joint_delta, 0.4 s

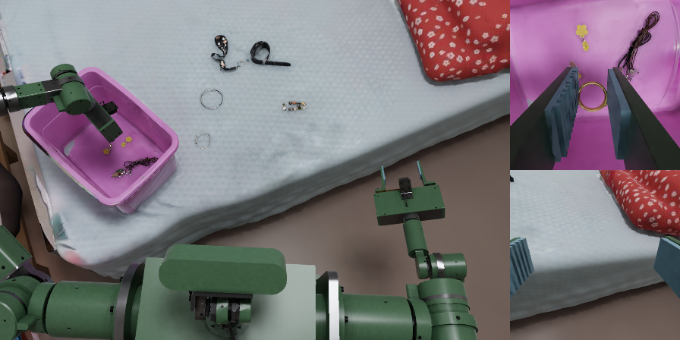R joints 76 -66 -78 -137 17 54 -6, 396 -409 158, 94 -2 -33, 9 -95 31, 86. L joints -28 46 36 -111 -103 67 -15, 474 368 148, 3 -3 -100, -70 -72 0, 20. Camera -42 -31 1237, 36 0 -93, 4 -100 2

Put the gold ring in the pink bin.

L579451558507591441529480
